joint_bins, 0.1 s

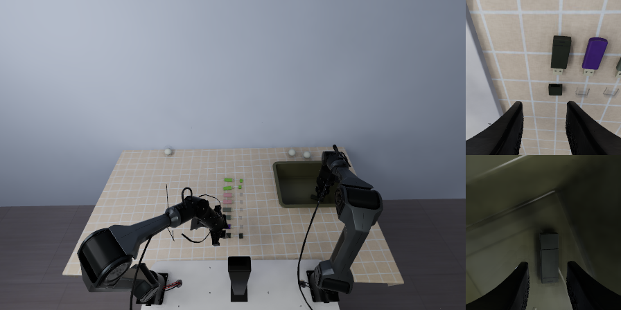R joints -12 117 -81 -6 68 104, 346 -392 56, -15 -9 -98, -92 38 11, 33. L joints -41 87 -48 -27 45 -117, 165 45 93, -8 -37 -93, 100 -1 -8, 32. Camera -70 9 866, 62 0 -78, -1 -100 -1

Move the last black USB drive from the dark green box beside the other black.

128 128 128 128 128 128 87 128 128 128 128 128 128 86
